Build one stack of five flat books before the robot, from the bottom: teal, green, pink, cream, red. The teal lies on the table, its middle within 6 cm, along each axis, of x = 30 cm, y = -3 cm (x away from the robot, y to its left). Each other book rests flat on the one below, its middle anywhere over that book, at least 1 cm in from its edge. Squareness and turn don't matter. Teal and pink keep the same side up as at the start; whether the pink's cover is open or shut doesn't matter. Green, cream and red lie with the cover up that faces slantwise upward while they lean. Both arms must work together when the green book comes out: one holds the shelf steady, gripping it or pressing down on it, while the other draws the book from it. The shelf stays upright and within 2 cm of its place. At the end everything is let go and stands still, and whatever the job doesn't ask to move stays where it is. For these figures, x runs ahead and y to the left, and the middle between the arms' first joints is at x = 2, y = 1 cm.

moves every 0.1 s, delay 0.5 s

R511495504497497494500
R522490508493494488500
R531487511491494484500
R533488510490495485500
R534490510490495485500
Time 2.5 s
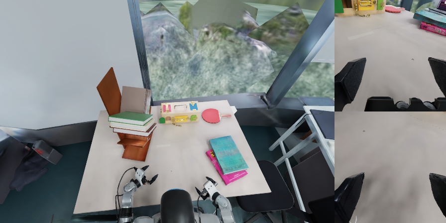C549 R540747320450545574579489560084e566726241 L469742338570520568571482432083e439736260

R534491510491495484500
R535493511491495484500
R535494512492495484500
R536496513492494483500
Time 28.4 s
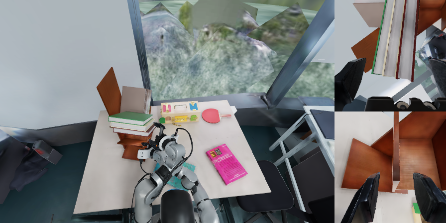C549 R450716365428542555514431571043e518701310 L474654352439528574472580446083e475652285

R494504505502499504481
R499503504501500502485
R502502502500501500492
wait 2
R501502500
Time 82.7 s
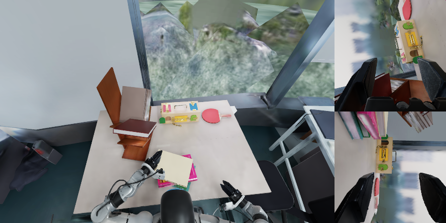C549 R565728314437502577499400502058e582692255 L486689340555523580479597486053e424686277

L470466503493474504500
L467465499494475504500
L467465497494475505500
L467465496494475505500
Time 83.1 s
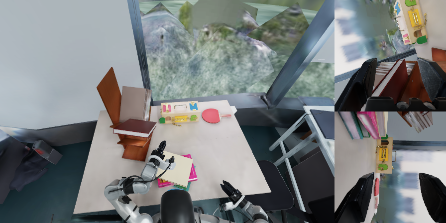C549 R565728314437502577499400502058e582692255 L488673344528533590471592475053e436675293

L466464496494475505500
L474480499494483503500
L483496503494490500500
L492504504496496500500
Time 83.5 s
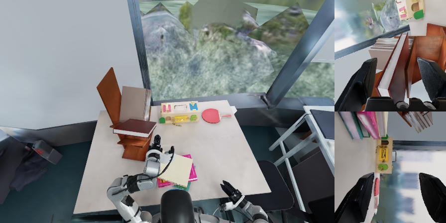C549 R565728314437502577499400502058e582692255 L480659343500540592475589461053e444662289

L496501502
L497499501
L497499501
hold
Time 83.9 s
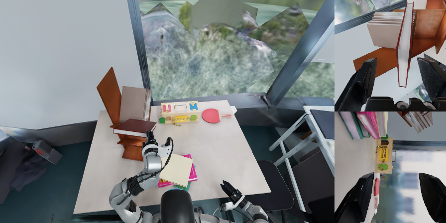C549 R565728314437502577499400502058e582692255 L471648341478543588480586453053e450654282

hold
hold
hold
hold
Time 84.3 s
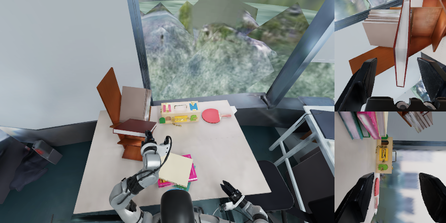C549 R565728314437502577499400502058e582692255 L470648342476545586480585450053e450654282

L497508511501500500500
L494516521502500499500
L493520527503500500500
L495516524504501500500
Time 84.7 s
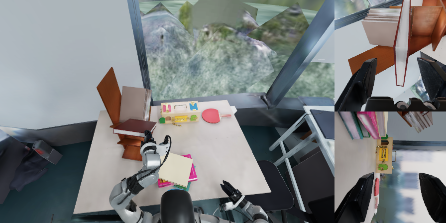C549 R565728314437502577499400502058e582692255 L470648342475545586481585450053e450654283

L497510519504501500500e497503503
L498504510503501500500e499500499
L499504504
L501502501500500500460
L501500500501500499460
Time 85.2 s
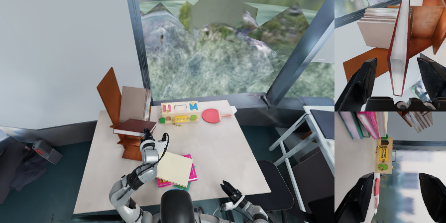C549 R565728314437502577499400502058e582692255 L467655349475545586482585450053e449656286

L501500500501500499461
L502497501502501500476
L501499500501501500477
L501499500501501500477
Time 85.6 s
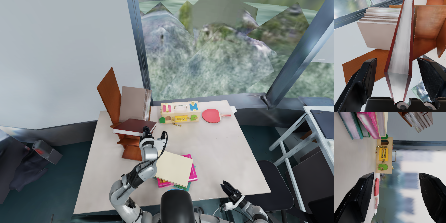C549 R565728314437502577499400502058e582692255 L466656352475543587481586452046e448657286

L505493495
L509488491
L512484488
L512484488
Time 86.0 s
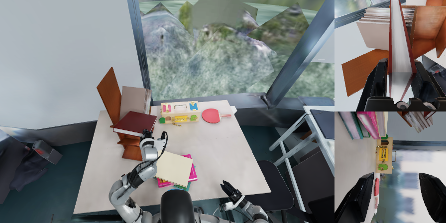C549 R565728314437502577499400502058e582692255 L466657352475543587482586452024e448657286

L506490492
L501495496
L498499499e501497495
L498498499
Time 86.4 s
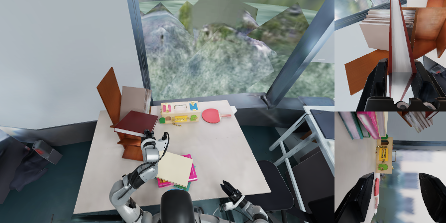C549 R565728314437502577499400502058e582692255 L469655351476542587481586453024e449656286

hold
L498502501
hold
hold
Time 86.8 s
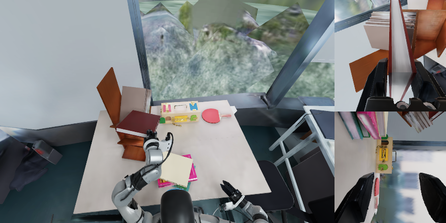C549 R565728314437502577499400502058e582692255 L472651348476542588481586453024e452654285

hold
hold
hold
hold
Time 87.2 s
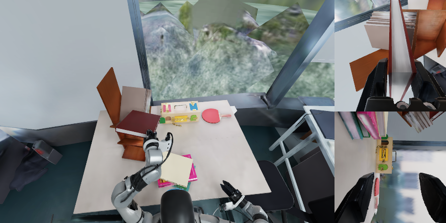C549 R565728314437502577499400502058e582692255 L472651348476542588481586453024e452653284

hold
L515500499502508498490
L530502499504515497490
L540505498506521496490
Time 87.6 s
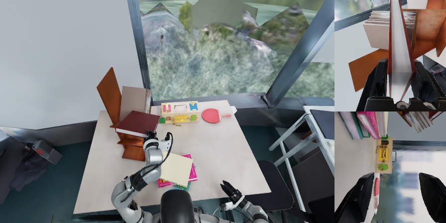C549 R565728314437502577499400502058e582692255 L471651348476542587481586453024e452654284

L541507498506523495490
L538510498506523493490
L537513497506523493490
L533518496507523491490
L530521496507523490490
L525525495507522489490
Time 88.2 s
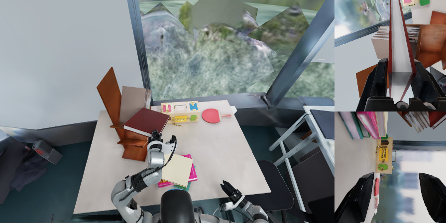C549 R565728314437502577499400502058e582692255 L480653349492539592477589461024e451655285

L524526494508523489490
L519528492508522489490
L516528489508522489490
L513516488507517492490
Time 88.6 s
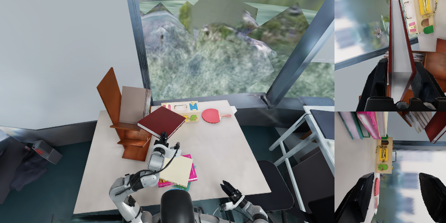C549 R565728314437502577499400502058e582692255 L491660350520533592477593472024e445662290

L509515484507516493490
L505518481507517493490
L500526480505516493490
L500523476506517494490
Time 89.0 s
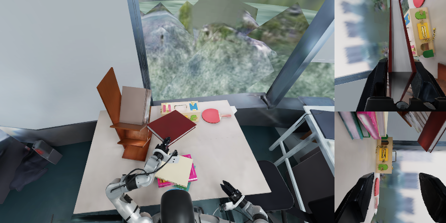C549 R565728314437502577499400502058e582692255 L496674351544524586485597481024e437674293

L498521473507516495490
L495526473505515496490
L500517477504513497490e492509483
L498517476503512498490
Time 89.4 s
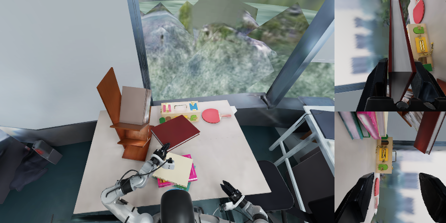C549 R565728314437502577499400502058e582692255 L496685348559517579491599486024e430683289

L492515476505511498490
L487518474506511498490
L493516478503510498490
L492518478502509498490
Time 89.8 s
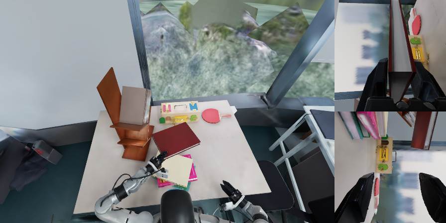C549 R565728314437502577499400502058e582692255 L493696341570510570496599490024e424687280

L490521476502509498490
L485528474501510498490
L491519479501509498490
L492522482500507499490
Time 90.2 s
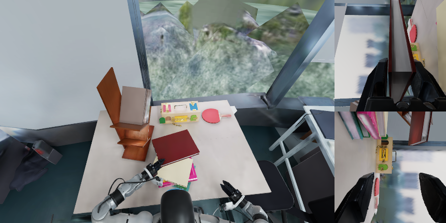C549 R565728314437502577499400502058e582692255 L489703334577506563497600494024e422688273

L493525484500506499490
L493528485500505499490
L496519488500504499490
L498515492
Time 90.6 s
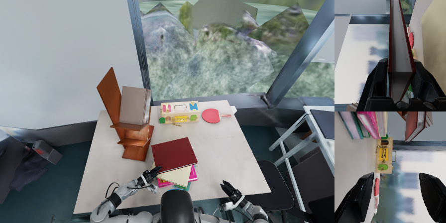C549 R565728314437502577499400502058e582692255 L484711327583503556499600497024e422688270

L500514495
L501514497
L500511498
L501508498
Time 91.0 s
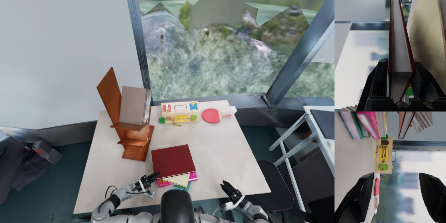C549 R565728314437502577499400502058e582692255 L481720322586502551499600498024e421691271

L501507497
L501507497
L501507497
L501506498
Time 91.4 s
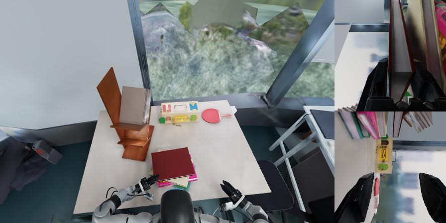C549 R565728314437502577499400502058e582692255 L481726321587502549499600498024e421694272

L501503498
L501500498
L502499497
L502499497
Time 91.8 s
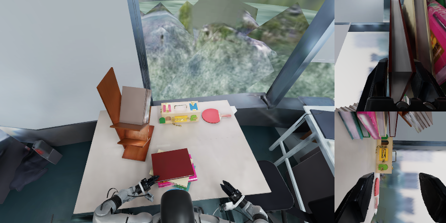C549 R565728314437502577499400502058e582692255 L481729321587502550499600498024e421695273

L502499497
L502498497
L502498497
L502498498
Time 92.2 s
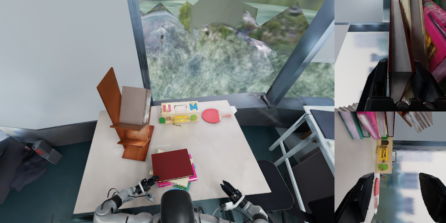C549 R565728314437502577499400502058e582692255 L481730321587502550499600498024e421697273

L501498500
hold
hold
hold
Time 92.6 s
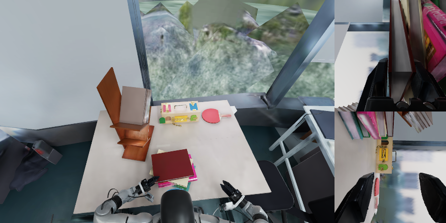C549 R565728314437502577499400502058e582692255 L481730321587502550499600498024e421697273

hold
hold
hold
hold
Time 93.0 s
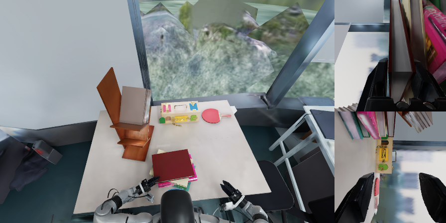C549 R565728314437502577499400502058e582692255 L481730321587502549500600498024e421697273

hold
hold
L500500500500501499514
L500500500500501500508
L500500500500501500506
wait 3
L500501500500500500515
L500501500500500500515
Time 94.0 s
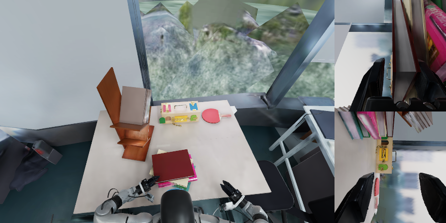C549 R565728314437502577499400502058e582692255 L481730321587501549500600498032e421697273

L500501499500500500508
hold
hold
hold
L487501493
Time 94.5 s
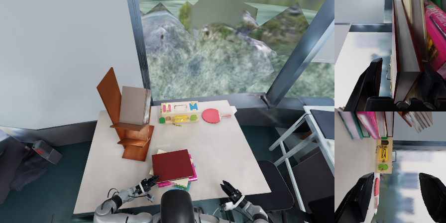C549 R565728314437502577499400502058e582692255 L481730321587501549500600498042e421697273

L473501486
L472502485
L472496485
L473492485
L474491486
L477480488
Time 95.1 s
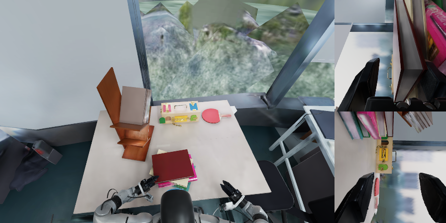C549 R565728314437502577499400502058e582692255 L479729320587500549501600499046e421696272

L477468489
L485475493
L495489497
hold
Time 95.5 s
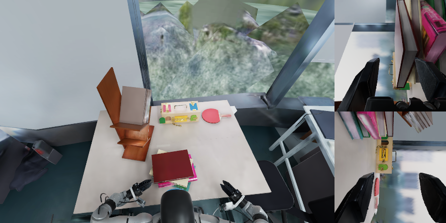C549 R565728314437502577499400502058e582692255 L469727314587500549501600499046e421690268

hold
hold
hold
hold
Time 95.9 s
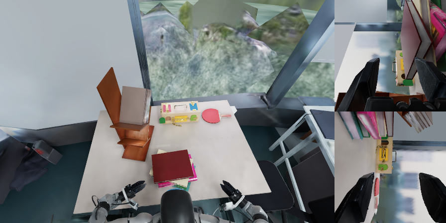C549 R565728314437502577499400502058e582692255 L463718311587500549501600498046e423683263

hold
hold
hold
hold
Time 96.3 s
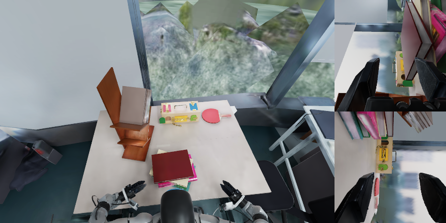C549 R565728314437502577499400502058e582692255 L463718311587500549501600498046e423683263

hold
hold
hold
hold
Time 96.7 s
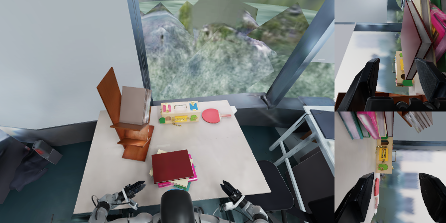C549 R565728314437502577499400502058e582692255 L463718311587500549501600498046e423683263

hold
hold
hold
hold
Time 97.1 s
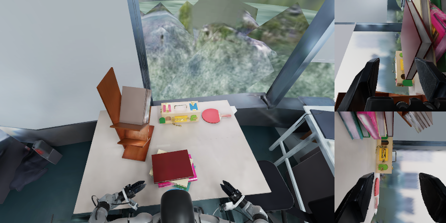C549 R565728314437502577499400502058e582692255 L462718311587500549501600498046e423683263

hold
hold
hold
hold
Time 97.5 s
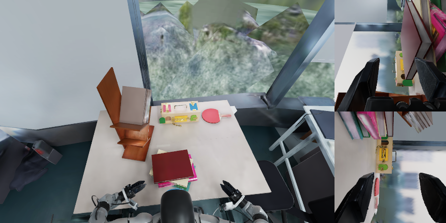C549 R565728314437502577499400502058e582692255 L462718311587500549501600498046e423683263

done
